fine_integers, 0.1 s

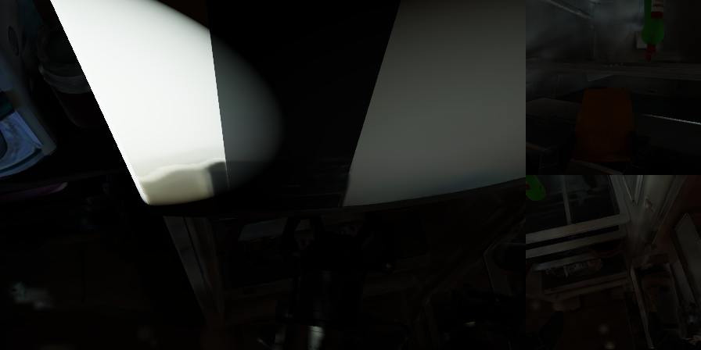R 243 -309 256, 48 0 -88, 0 -100 0, 89. L 345 -100 331, 99 -12 7, 13 99 0, 61. Camera 35 -14 1091, 39 2 -92, 6 -100 0
24327,-30864,25628,-30408,-9,-7784,8905,34469,-10010,33083,907,15036,-1043,6075

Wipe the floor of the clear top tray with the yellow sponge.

24326,-30864,25628,-30409,-9,-7783,8913,37890,-8533,32916,678,15035,-695,2128
